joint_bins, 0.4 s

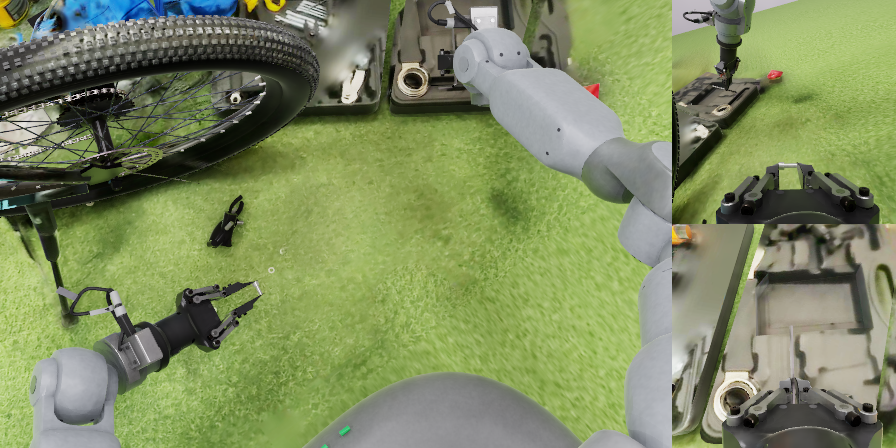R joints -25 51 -13 40 85 -30 25, 579 -553 88, 40 -26 -88, -56 -83 -1, 4. L joints 36 -63 14 -68 -1 -16 58, 431 -38 202, 0 -86 -50, -97 12 -22, 19. Camera 159 18 1390, 23 -17 -96, -60 -80 0

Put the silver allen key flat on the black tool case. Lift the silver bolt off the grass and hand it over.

138 140 116 98 123 135 110 0 128 128 128 128 128 128 128 24
